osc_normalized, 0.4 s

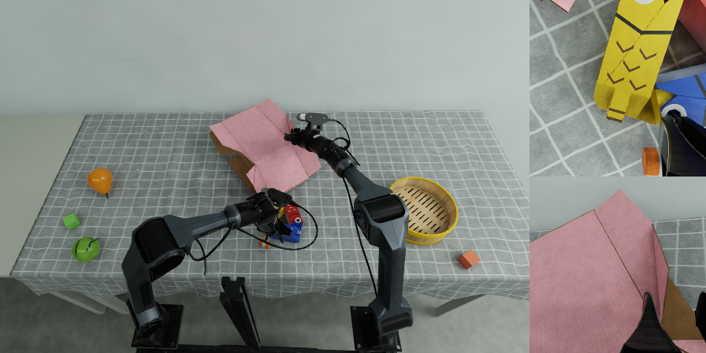R 575 -95 147, 80 34 -50, 19 -93 -32, 31. L 255 -7 57, 17 -7 -98, -43 -90 -1, 5. Camera -154 -21 939, 57 3 -82, 2 -100 -2

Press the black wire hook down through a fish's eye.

[0.000, 0.000, 0.000, 0.000, 0.000, 0.000, 0.38, 0.012, -0.003, 0.019, -0.014, -0.001, 0.000, 0.65]
